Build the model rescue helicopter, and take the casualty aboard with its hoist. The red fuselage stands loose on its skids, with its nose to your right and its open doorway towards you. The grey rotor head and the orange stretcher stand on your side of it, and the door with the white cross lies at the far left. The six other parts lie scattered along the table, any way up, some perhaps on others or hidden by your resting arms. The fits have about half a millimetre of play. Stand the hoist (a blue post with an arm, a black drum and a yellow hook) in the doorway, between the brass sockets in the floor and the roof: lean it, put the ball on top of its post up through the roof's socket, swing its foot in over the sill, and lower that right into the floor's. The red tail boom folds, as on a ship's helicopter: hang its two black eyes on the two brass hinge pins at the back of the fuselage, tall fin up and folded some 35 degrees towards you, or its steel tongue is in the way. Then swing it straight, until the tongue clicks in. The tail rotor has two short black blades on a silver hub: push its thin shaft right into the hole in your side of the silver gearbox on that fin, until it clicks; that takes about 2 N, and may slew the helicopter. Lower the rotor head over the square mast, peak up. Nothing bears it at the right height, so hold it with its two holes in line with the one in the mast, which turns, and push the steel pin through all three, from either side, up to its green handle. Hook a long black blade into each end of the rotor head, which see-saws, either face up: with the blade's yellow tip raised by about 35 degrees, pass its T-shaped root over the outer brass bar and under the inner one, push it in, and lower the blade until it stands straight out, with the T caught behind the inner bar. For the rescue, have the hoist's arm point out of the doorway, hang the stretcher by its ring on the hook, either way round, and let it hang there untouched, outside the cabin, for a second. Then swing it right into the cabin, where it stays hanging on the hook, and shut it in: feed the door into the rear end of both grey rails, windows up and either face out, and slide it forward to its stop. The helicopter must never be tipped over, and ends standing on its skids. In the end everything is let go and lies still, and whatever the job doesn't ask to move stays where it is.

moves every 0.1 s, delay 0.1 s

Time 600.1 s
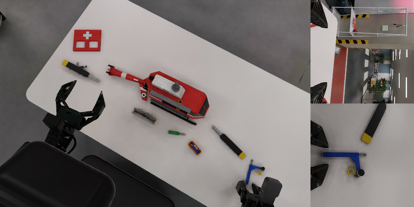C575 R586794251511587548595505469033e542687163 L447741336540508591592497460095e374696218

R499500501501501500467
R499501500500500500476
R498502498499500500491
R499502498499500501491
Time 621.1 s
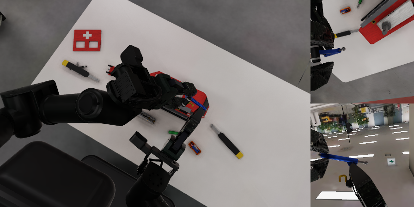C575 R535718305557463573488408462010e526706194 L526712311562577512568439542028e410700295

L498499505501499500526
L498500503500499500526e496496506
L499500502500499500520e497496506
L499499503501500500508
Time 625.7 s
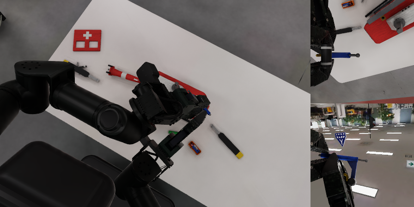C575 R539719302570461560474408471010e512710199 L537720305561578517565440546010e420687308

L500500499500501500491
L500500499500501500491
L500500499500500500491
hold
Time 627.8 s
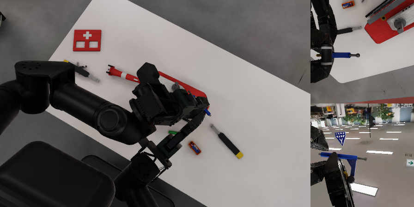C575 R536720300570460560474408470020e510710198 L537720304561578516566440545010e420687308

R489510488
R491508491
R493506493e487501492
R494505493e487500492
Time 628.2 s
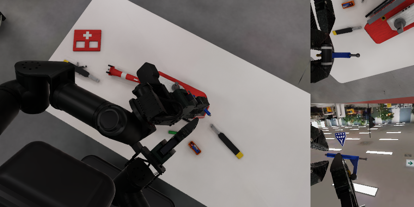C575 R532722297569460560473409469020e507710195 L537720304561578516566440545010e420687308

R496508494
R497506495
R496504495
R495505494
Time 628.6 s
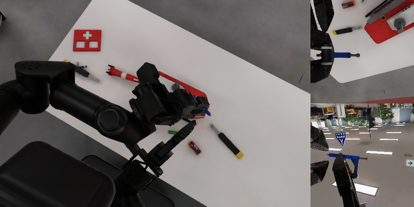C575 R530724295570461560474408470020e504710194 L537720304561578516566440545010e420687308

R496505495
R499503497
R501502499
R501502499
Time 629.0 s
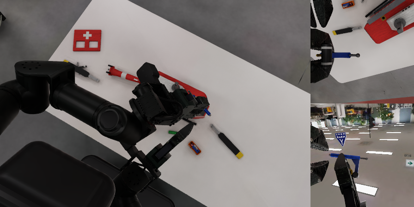C575 R529724294570461560474408470020e503710193 L537720305561578516566440545010e420687308

R501502499
R501502499
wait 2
R507502500 L499504500502502501491
R514504501499501500500 L497508500504503501491
R526503497 L494516500508506503491
R534502494500501500500 L492522498510509504491
R527501493 L494517499507507503491
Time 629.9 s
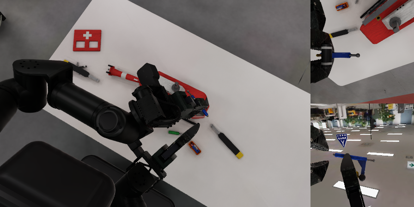C575 R537726293571462559474408471020e507710191 L535725305560578519571438534010e418687309

R524499488 L493517499507506503491
R527499482 L493518499510507503491
R529499480 L492521498509507504491
R527498478 L492521498509508504491
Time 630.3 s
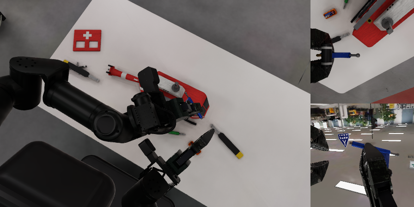C575 R548726287571462559474408471020e514708185 L532732305558578523576438520010e415686310

R526498476 L492521499510509504491
R523499478 L492520499509507504491
R517499482500499499500e505493480 L492522499510508505491
R513499485e502494482 L491527498512511505491
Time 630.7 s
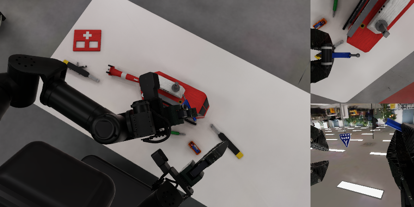C575 R556724280570461559474408470020e519705177 L529740304557578527580440503010e413686311

R508502490 L488530499513512506491e493503499
R503500496 L487531499514511506491e494504498
L487532497513511506491
L487532496513511506491
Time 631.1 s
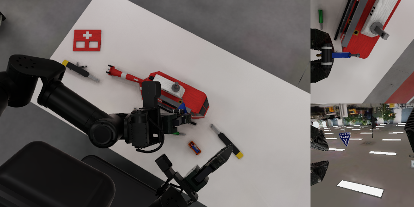C575 R558725277570461560474408471020e519704174 L525752304556576533583448478010e411686312

L488530499514511506491
L488531497513512506491
L489530497513512506491
L488530498513511506491
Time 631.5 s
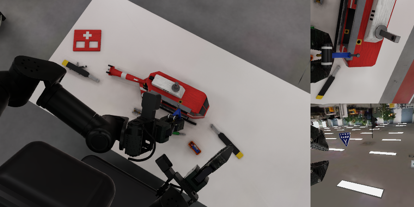C575 R558725277570461560474408471020e519704174 L521763305556573539581461456010e411687311

L489530497513511506491e499508492
L489530497514512506491e499510491
Re494501498 L488532496513511506491
Re494501498 L488531497512511505491
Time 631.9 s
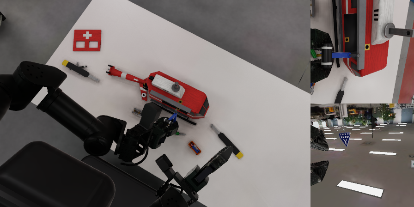C575 R558724277570461560474408471020e519704174 L517774305558569544575478437010e412689309

L492519497507507503491
L496515502505504503491
L502513506505505502491
L501511505503503502491
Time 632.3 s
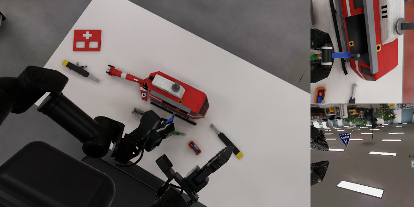C575 R558725277570461560474408471020e518704173 L515781306559566546570487429010e413690307

L502506507
L505503507
L505502509e498502498
L505501507e498503497
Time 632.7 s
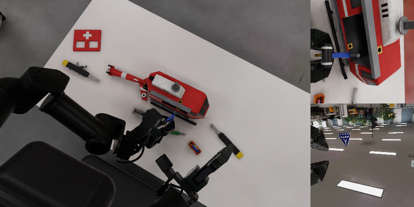C575 R558725277570461560474408471020e518704173 L517783309559567546569488429010e414690307

L503502505
L502502503
L502502503
L503502503
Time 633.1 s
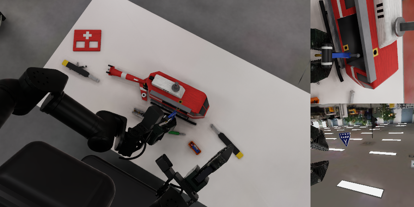C575 R558725277570461560474408471020e518704173 L517784312559567546569488429010e414691306

L504501504
L503500502
L502499500
hold
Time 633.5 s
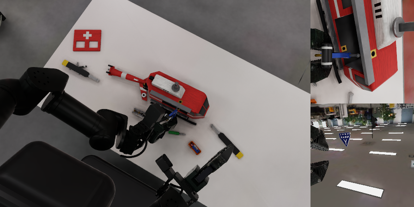C575 R558725277570461560474408471020e518704173 L518784313558567546569488429010e414691306

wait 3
L502500501501501500491
L503499503
L504498508
L506498511
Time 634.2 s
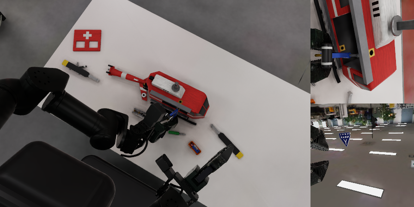C575 R558725277570461560474408471020e518704173 L519784314559567546569489428010e415690307

L506495511
L505493508502500499491
L503493505503501498491
L502494504504500497491
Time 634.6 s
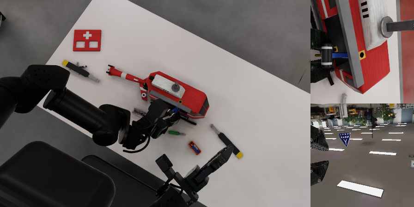C575 R558725277570461560474408471020e518704173 L521782318560565547569490428010e416690307

L503495504507500496491e497509492
L503497505509500496491e498512488
L502500505509499495491
L502501505510499494491
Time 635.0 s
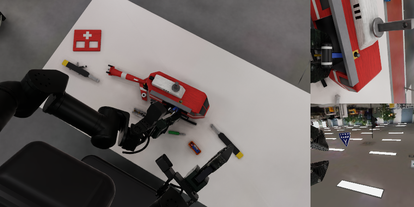C575 R558725277570461560474408471020e518704173 L523779320564554554568494427010e416693303

L501502504511500495491
L501503504511499495491
L500503503508496496491
L499503501505494498491
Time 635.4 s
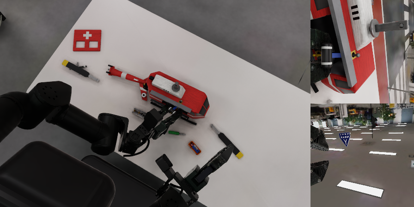C575 R558725277570461560474408471020e518704173 L524779323566541563569499428010e418697297

L499502500502495499491
L499501499501495500491e500508487
L499501500500497500491e498506491
L499503499
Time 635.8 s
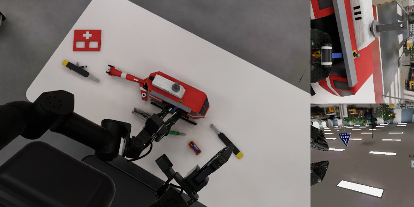C575 R558725277570461560474408471020e518704173 L524779322562539568574500432010e420700292

hold
hold
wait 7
L500501500
L500501500500500501491
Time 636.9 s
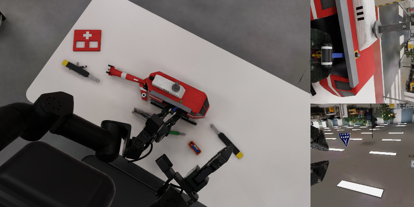C575 R558725277570461560474408471020e518704173 L524780323562539568574500432010e420701291

L499501499
L500501499
Le495503496
L500502500e495504496
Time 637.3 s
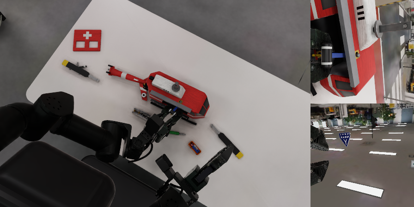C575 R558725277570461560474408471020e518704173 L524780323562539568574501432010e420701291

L499503499
L499502499499500500514
L499502499
L499502500
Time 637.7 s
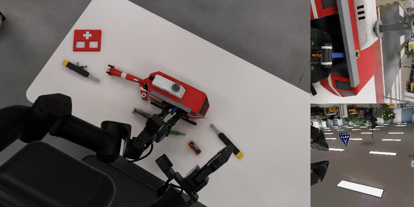C575 R558725277570461560474408471020e518704173 L524780322562540568574500432018e419702290

L499501500500500501495
L499501500500500501492
L500500500500500500493
hold
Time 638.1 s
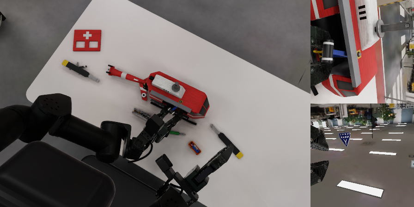C575 R558725277570461560474408471020e518704173 L523781322562540568574500432014e419702290

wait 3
L500501500
L500502500
L500502500
hold
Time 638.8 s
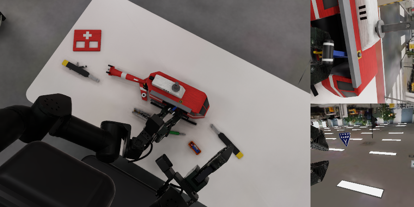C575 R558725277570461560474408471020e518704173 L523781322562540568574501432013e419702289

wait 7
L500499500
L501498500501500499500
L501497500
L500498500501500499500
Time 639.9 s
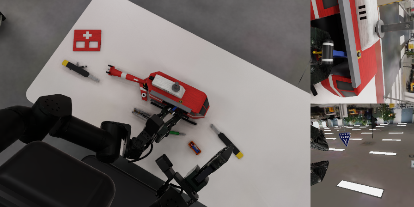C575 R558725277570461560474408471020e518704173 L524781322562539568574500432013e419702289

L500498500501500499487
L500500500501500500487
L500500500501501500491
L500500500500501500491
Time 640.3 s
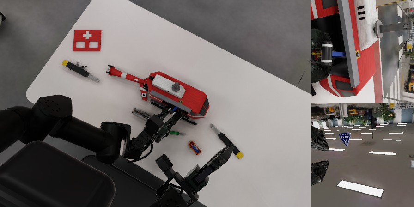C575 R558725277570461560474408471020e518704173 L524780322563538568574500432010e419702289

L499501500500500500491
hold
hold
hold
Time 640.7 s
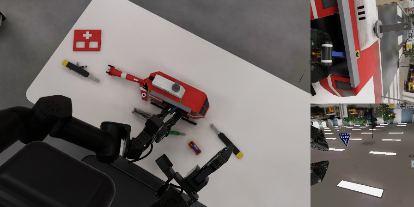C575 R558725277570461560474408471020e518704173 L524780323563538568574500432010e419702289

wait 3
L500500500
L500499499
hold
L501498499
L501498499
L501498499
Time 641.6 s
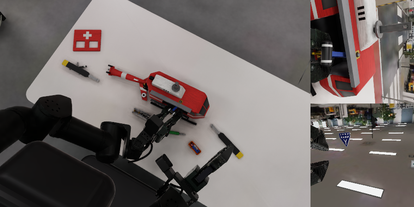C575 R558725277570461560474408471020e518704173 L524780323562538568574500433010e419702289

L501499499499501501491
L500499499498501503491
L500499500499500503491
L500499500499500502491e494501501
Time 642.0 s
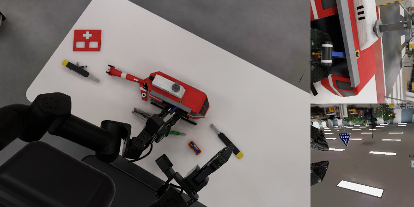C575 R558725277570461560474408471020e518704173 L523780322562541567573501432010e418701290

Le494502499
hold
hold
hold
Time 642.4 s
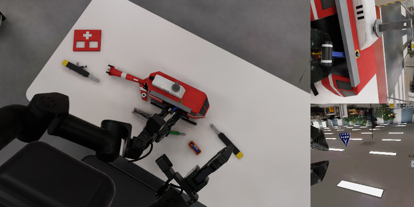C575 R558725277570461560474408471020e518704173 L523780322561542567573501432010e417702290

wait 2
L500500501
hold
L499501500
L499501499499500501491
L500501499499500500491
L502500500500500498491
L501501501
L500502501501500500491
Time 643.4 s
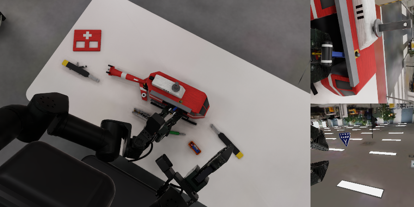C575 R558725277570461560474408471020e518704173 L524780322562541567573500432010e417702290

L499501501
L498501500501500502491e496502497
L498502499500500502491e494502498
L498502497497499500491
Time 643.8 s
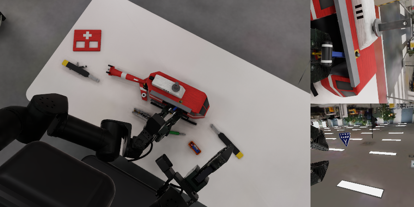C575 R558725277570461560474408471020e518704173 L523780323561542567573502432010e417702290

L500501497
L501501499499500499491
L501502500501500499491
L500502500
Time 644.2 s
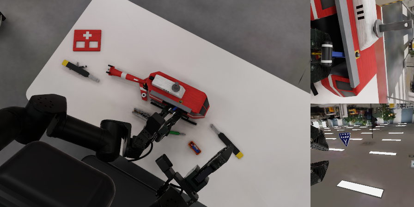C575 R558725277570461560474408471020e518704173 L524780323561542567573501432010e416702289

L499502499
L499502498
L499502498500500501514
L499502498
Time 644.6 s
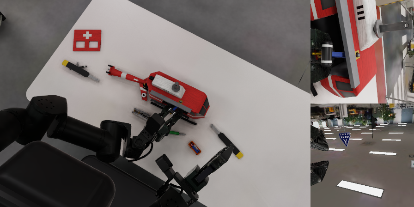C575 R558725277570461560474408471020e518704173 L523781323561541567574501432011e416703289

L500501498
L500500499500501500495
L500501499500500500492
L499500500500500500493
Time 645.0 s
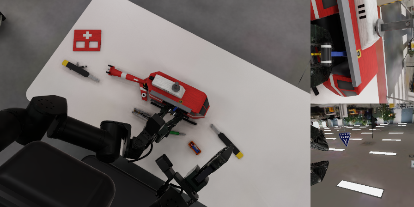C575 R558725277570461560474408471020e518704173 L523781322562542567573501432016e416703289

hold
hold
hold
hold
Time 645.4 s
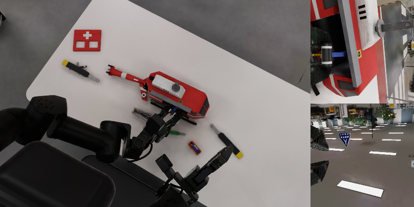C575 R558725277570461560474408471020e518704173 L523781322562542567573501432013e416703289

L500501500
L500503500
L500503500
hold
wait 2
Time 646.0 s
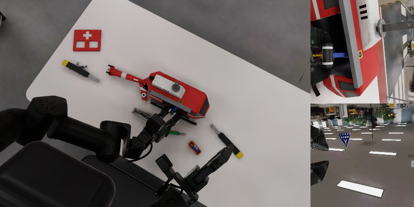C575 R558725277570461560474408471020e518704173 L523782322562542567573501432013e416703288

L500500500500500500508
L500500500500500500508
L500500500500500500506
hold
hold
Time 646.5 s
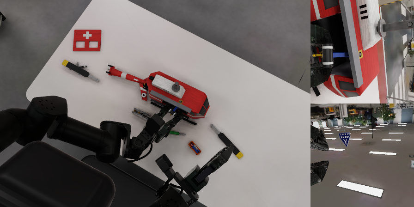C575 R558725277570461560474408471020e518704173 L523782322562542567573501432020e416703288

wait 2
L499499499
L498498497
L492495492
L488492487
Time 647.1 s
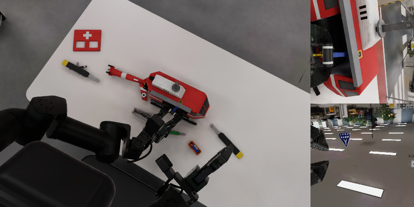C575 R558725277570461560474408471020e518704173 L522780321561541567573501432021e415703289

L487492485
L490493487
L491494490
L493495491
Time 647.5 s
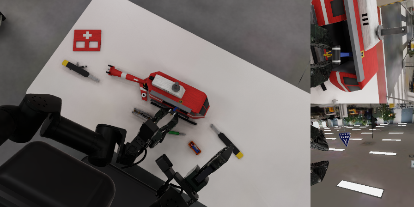C575 R558725277570461560474408471020e518704173 L517777316561541567573501432021e410703291

L494496493
L496498495e492502498
L496498496e492502497
L495498495
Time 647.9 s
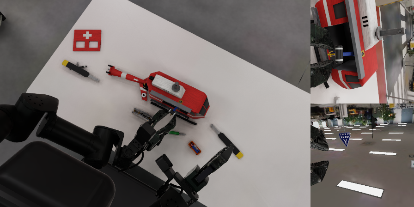C575 R558725277570461560474408471020e518704173 L516776314562541567573501432021e408703291

L495497495
L495498496
L497499497
L498500499
